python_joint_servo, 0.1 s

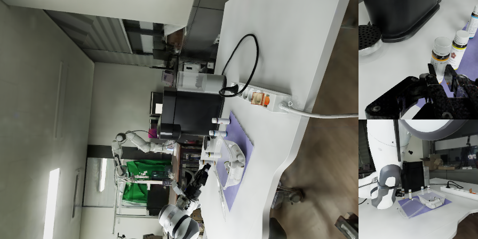R joints 41 75 -27 -63 -46 124 -58, 771 140 57, 47 -75 -46, -85 -53 -1, 21. Camera 26 -475 310, 89 45 -10, -6 -11 -99
arm.servo_j([0.717, 1.302, -0.469, -1.099, -0.804, 2.170, -1.015])
arm.gripper.move(0.021)

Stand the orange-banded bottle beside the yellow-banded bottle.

arm.servo_j([0.723, 1.316, -0.466, -1.077, -0.805, 2.147, -1.031])
arm.gripper.move(0.000)
